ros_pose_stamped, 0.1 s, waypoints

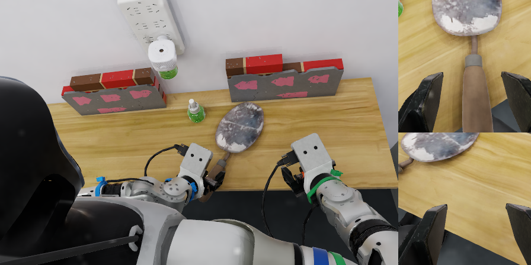R 219 -249 90, 64 35 -68, 48 -88 0, 55. L 215 -60 53, 65 -30 -70, -42 -91 0, 56. Camera -17 -189 717, 43 22 -88, 11 -97 -20
right_pose: {position: {x: 0.2190, y: -0.2486, z: 0.0905}, orientation: {x: -0.889, y: -0.224, z: -0.386, w: 0.099}}
right_gripper: {position: 0.0550}
left_pose: {position: {x: 0.2149, y: -0.0595, z: 0.0530}, orientation: {x: 0.899, y: -0.201, z: 0.381, w: 0.083}}
left_gripper: {position: 0.0564}

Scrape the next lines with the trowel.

right_pose: {position: {x: 0.2203, y: -0.2477, z: 0.0916}, orientation: {x: -0.889, y: -0.221, z: -0.389, w: 0.099}}
right_gripper: {position: 0.0559}
left_pose: {position: {x: 0.2147, y: -0.0596, z: 0.0525}, orientation: {x: 0.900, y: -0.203, z: 0.376, w: 0.082}}
left_gripper: {position: 0.0557}
